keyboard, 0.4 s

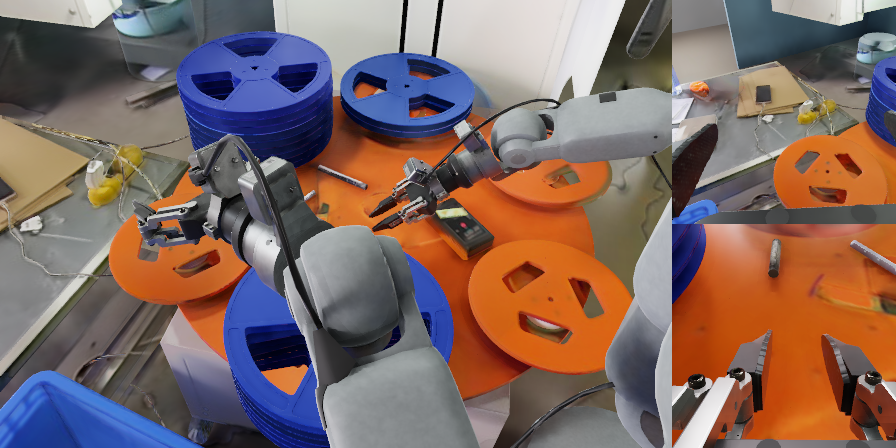R 71 746 732, -81 57 -13, -16 0 99, 36. L -190 420 477, -67 27 69, 72 -1 70, 100. Camera 808, 0 72 70, 100 1 0

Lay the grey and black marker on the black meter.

R> a42 f3 s14 z2
